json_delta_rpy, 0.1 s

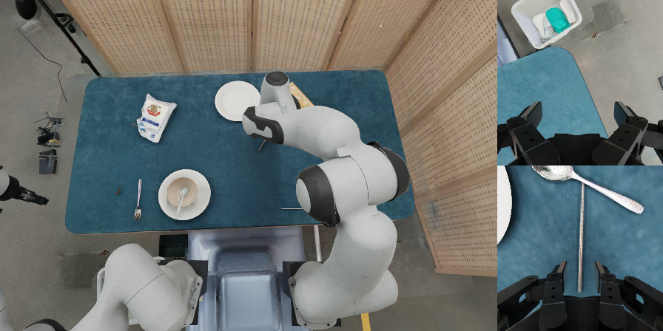R 573 -80 67, -6 1 -100, -48 -88 2, 32. L 262 704 192, -1 0 -100, 32 95 0, 85. Camera 72 4 1107, 32 -1 -95, 1 -100 1

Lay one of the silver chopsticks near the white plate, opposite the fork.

{"right": {"position": {"x": 1.0, "y": -1.4, "z": -2.5}, "rotation": {"roll": -0.1, "pitch": -0.3, "yaw": -0.5}}}
